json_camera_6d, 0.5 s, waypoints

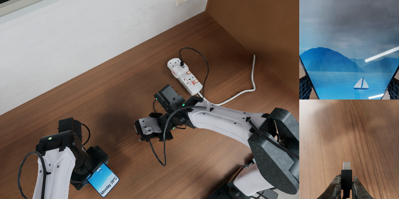R -13 136 700, -66 54 52, -35 -84 42, 11. L -183 244 647, 16 56 81, 66 -67 34, 77. Camera 764, 1 -44 -90
{"right": {"position": [-0.013, 0.136, 0.700], "rotation": [-0.666, -0.091, -0.741, -0.354, -0.835, 0.420], "gripper": 0.011}, "left": {"position": [-0.183, 0.244, 0.647], "rotation": [-0.735, -0.483, 0.475, 0.659, -0.672, 0.337], "gripper": 0.077}}

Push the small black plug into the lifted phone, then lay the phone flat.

{"right": {"position": [-0.013, 0.136, 0.700], "rotation": [-0.665, -0.090, -0.741, -0.354, -0.836, 0.420], "gripper": 0.000}, "left": {"position": [-0.183, 0.219, 0.658], "rotation": [-0.953, -0.093, 0.288, 0.213, -0.881, 0.422], "gripper": 0.060}}
